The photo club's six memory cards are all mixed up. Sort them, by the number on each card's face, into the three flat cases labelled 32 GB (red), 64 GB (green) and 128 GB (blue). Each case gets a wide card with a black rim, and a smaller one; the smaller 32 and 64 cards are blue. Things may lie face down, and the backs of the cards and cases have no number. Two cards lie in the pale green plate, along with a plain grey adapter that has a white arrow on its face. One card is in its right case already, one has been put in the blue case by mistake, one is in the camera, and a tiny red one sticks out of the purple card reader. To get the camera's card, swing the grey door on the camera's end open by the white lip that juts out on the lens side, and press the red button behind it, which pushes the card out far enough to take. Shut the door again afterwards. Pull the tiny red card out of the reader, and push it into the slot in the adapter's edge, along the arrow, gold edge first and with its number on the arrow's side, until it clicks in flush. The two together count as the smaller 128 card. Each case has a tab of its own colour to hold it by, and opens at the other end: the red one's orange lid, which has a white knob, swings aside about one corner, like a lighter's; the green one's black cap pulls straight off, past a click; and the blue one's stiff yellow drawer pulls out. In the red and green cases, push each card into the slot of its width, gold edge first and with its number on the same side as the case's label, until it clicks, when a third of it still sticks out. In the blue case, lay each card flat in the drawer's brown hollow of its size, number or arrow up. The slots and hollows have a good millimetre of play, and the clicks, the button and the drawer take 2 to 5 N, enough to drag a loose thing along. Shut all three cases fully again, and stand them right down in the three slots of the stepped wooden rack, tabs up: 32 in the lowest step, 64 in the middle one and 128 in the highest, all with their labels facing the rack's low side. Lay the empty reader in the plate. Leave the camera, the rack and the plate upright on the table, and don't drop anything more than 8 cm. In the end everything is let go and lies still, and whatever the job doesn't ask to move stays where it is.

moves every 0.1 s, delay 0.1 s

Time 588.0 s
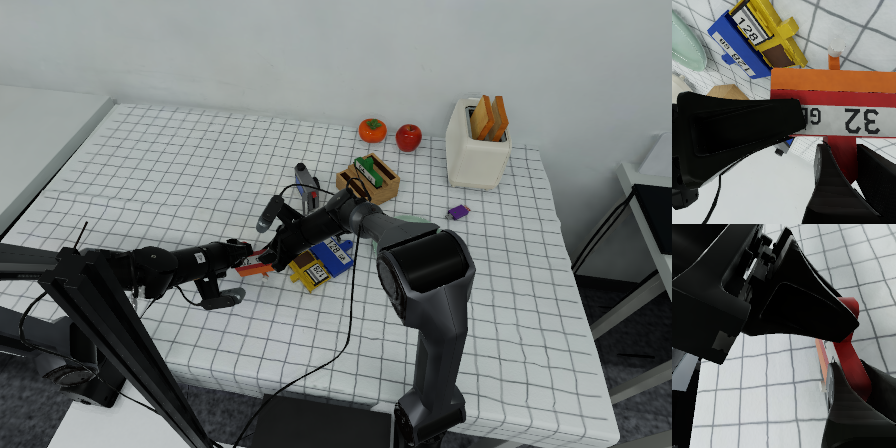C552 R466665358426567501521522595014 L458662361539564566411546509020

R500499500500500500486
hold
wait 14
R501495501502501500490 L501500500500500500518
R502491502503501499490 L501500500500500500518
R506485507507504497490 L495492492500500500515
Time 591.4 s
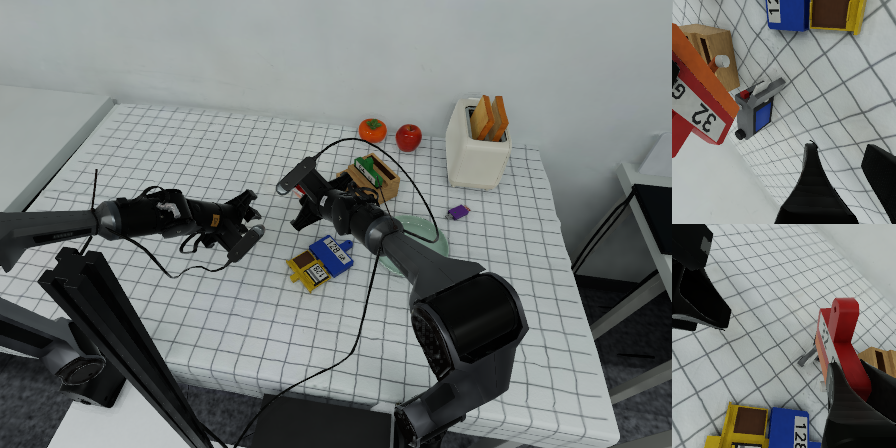C552 R491643387463555575573468560014 L460658379534577554436561454037

R528491530514510507490 L510501519491492491500
R524495526511506507490 L508501514493494493500
R521496523510503507490 L506502512494495494500
R521498526509501509490 L505503514493494494500
R526500530510501512490 L507503518491492493500
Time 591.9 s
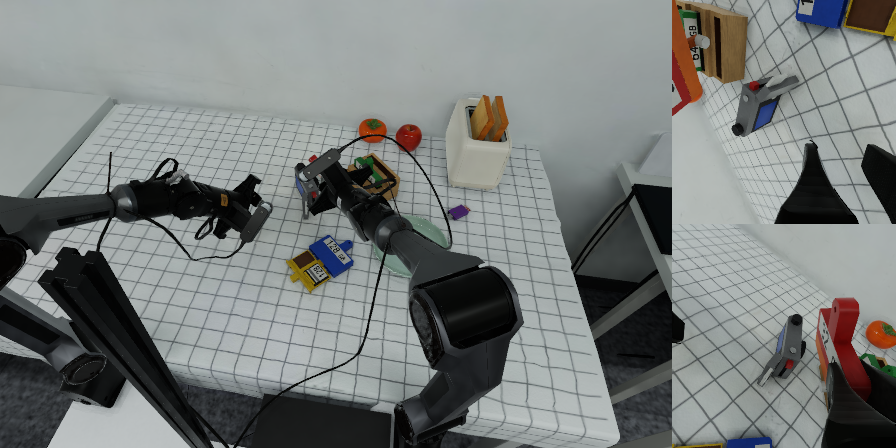C552 R503642398467541585583469547014 L463658386537578550448562441037

R528502533509500515490 L507503520490491492500
R527505532507497516490 L508503521489490491500
R526508531505494517490 L508503521489490491500
R522506528504493517490 L508503520489490492500
R519511525502491516490 L508502521489490491500
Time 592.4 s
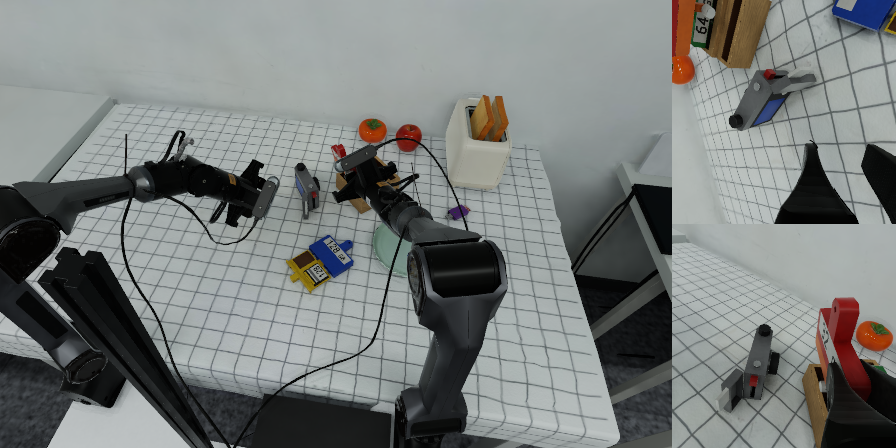C552 R514648410460531586587484546014 L466659394538581545464558427037

R517516523499490515490 L508502523488489490500
R513515518499492512490 L507502519490490491500
R507516511500494509490 L508503521488489490500
R503516506501495506490 L510503524486487489500
R501510503502496504490 L511502529485484487500
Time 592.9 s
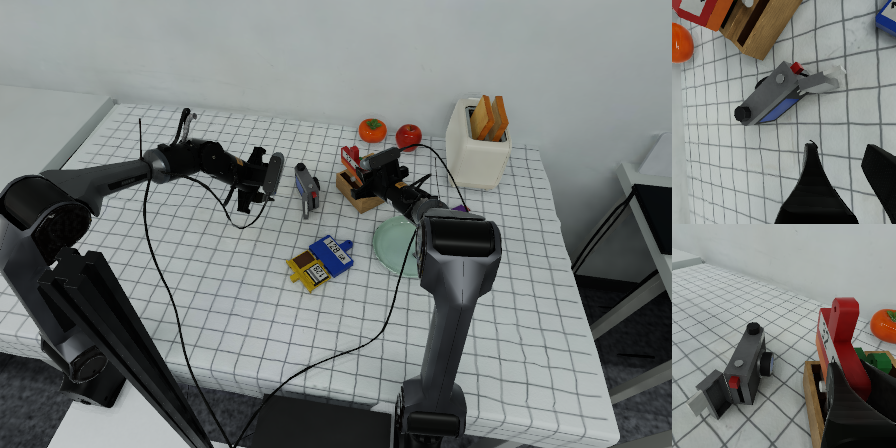C552 R519657416449528581585500553014 L469660404542582539483549414037

R501504502503497502490 L511502530484484487500
R501497501504498501490 L511502530484484487500
R500493501504498500490 L511502530484484486500
R501493501504499500490 L511502530484484486500
R501493501504499500490 L511502529484484486500
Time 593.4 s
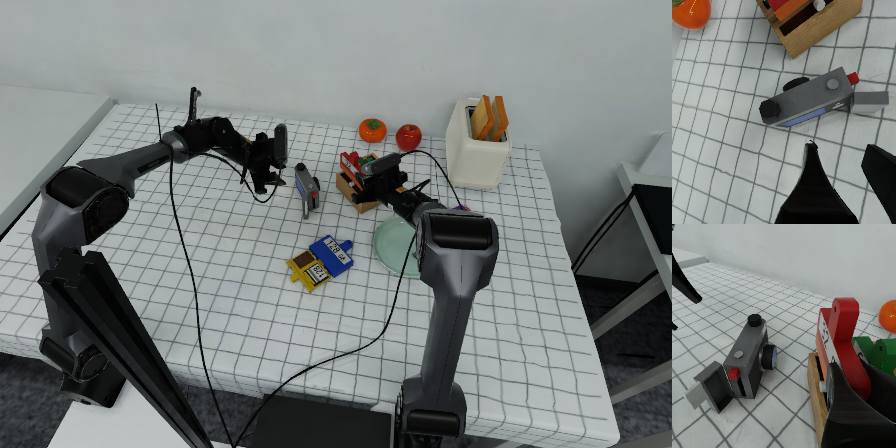C552 R519660417448528580584502554014 L473661417547582532511530405037

R501493501504499500490 L508501519488489490500
R501494501504499501490 L507501516490490492500
R501495501 L507500515491492492500
R501497501 L507500515491492492500
L506500513492493493500
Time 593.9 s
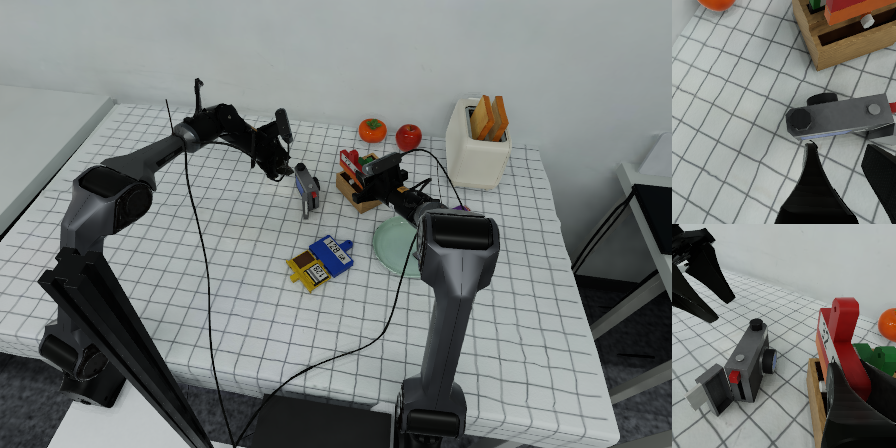C552 R519658417447525581583500555014 L476661426552581527529513405037

L505500511494494494500
L505500509495495495500
L505500508495495495500
L505500508495496495500
L504499508495496495500
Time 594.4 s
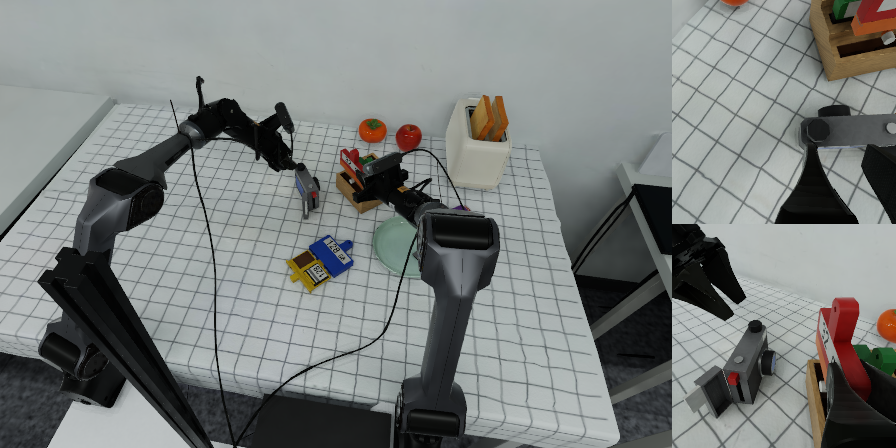C552 R519658417447525581584500555014 L477662430554580526536506407037

L503499505497497496500
L503499503498498497500
L503499502499499497500
L503499502
L502499501
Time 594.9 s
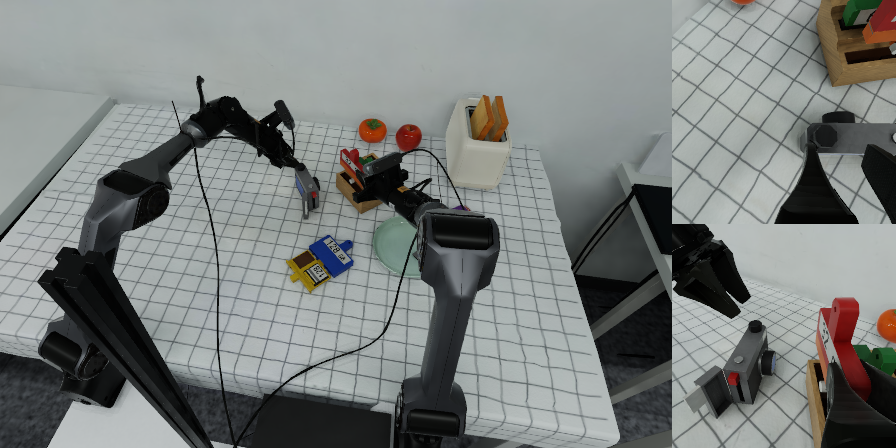C552 R519658417447525581584500555014 L477662431555580525540502408037

L502499500
L502499500
L502499500
hold
hold
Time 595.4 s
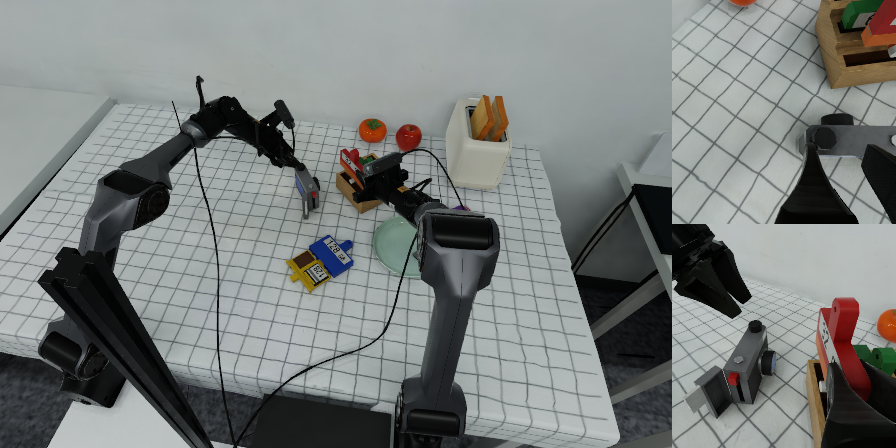C552 R519658417447525581584500555014 L478662431556579525540501408037

hold
hold
hold
R501503501499500499490
R502506502
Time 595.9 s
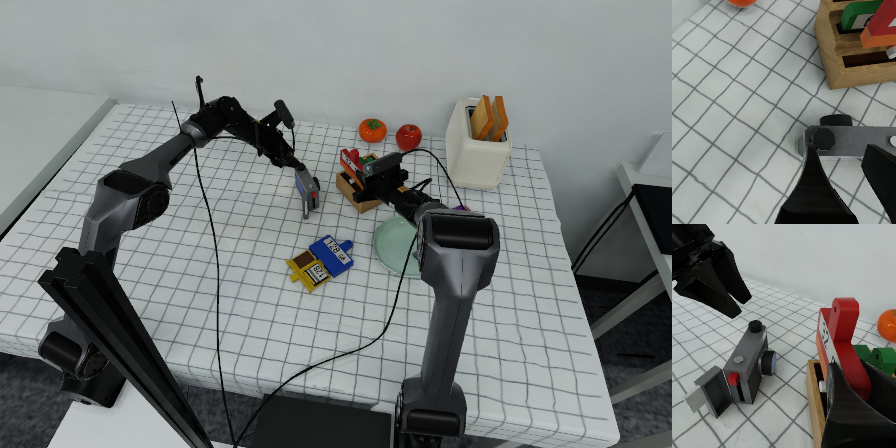C552 R519658417447525581584500555014 L478662431556579525540500408037

R502507502
R502506501
R502505500499499499490
R501503500
hold
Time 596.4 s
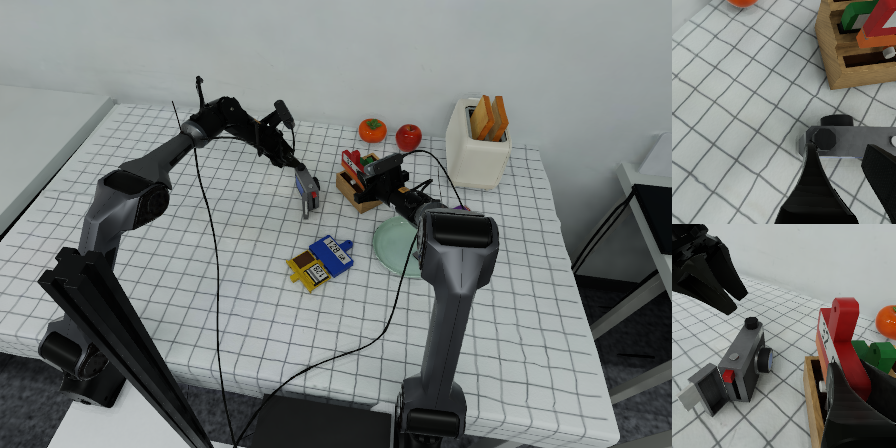C552 R520660418447526581584501554014 L478662431556579525540501408037

R499501499
R498501499
R498501499
R499501499
hold
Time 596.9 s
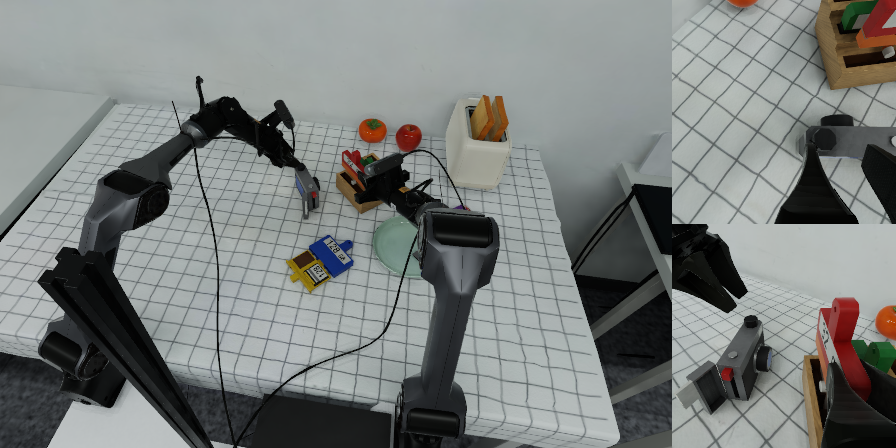C552 R520660418447526581583500555014 L478662431556579525540501408037

hold
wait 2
R500503500
R500506499
R500508500
R500509500
